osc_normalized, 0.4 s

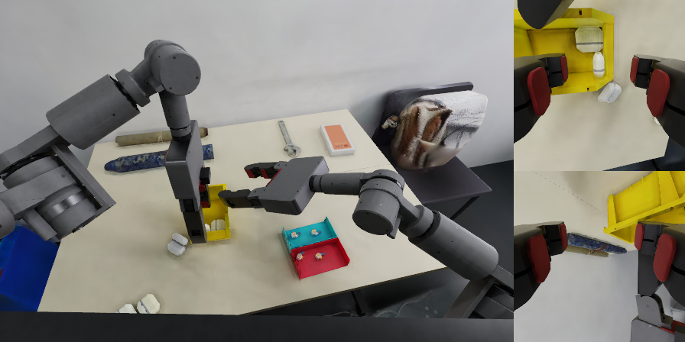R 642 76 843, 45 70 -55, -83 55 3, 106. L 516 177 826, -14 0 -99, -99 -4 14, 106. Base. Camera 138 0 1455, 67 2 -74, 2 -100 -1

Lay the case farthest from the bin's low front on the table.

[0.001, -0.001, 0.000, 0.000, 0.000, 0.000, -1.00, -0.036, -0.040, -0.051, -0.013, 0.001, 0.090, -0.99, 0.000, 0.000, 0.000]
